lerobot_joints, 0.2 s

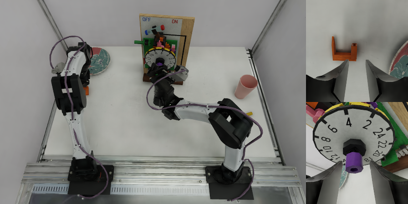R joints 50 109 66 44 56 44, 418 7 241, 100 -9 1, -6 -69 -72, 54. L joints 6 134 117 -70 -30 -93, 462 410 57, -1 50 -86, 98 17 8, 32. Camera -169 18 962, 49 2 -87, 1 -100 -1
{"right_j1.pos": 50.4, "right_j2.pos": 108.7, "right_j3.pos": 65.9, "right_j4.pos": 44.1, "right_j5.pos": 55.9, "right_j6.pos": 44.3, "right_grip.pos": 59, "left_j1.pos": 6.1, "left_j2.pos": 134.0, "left_j3.pos": 116.8, "left_j4.pos": -69.9, "left_j5.pos": -30.4, "left_j6.pos": -93.2, "left_grip.pos": 35}

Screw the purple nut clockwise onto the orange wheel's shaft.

{"right_j1.pos": 52.2, "right_j2.pos": 110.1, "right_j3.pos": 72.2, "right_j4.pos": 39.6, "right_j5.pos": 59.0, "right_j6.pos": 7.6, "right_grip.pos": 60, "left_j1.pos": 6.1, "left_j2.pos": 134.0, "left_j3.pos": 116.8, "left_j4.pos": -69.9, "left_j5.pos": -30.4, "left_j6.pos": -93.2, "left_grip.pos": 35}
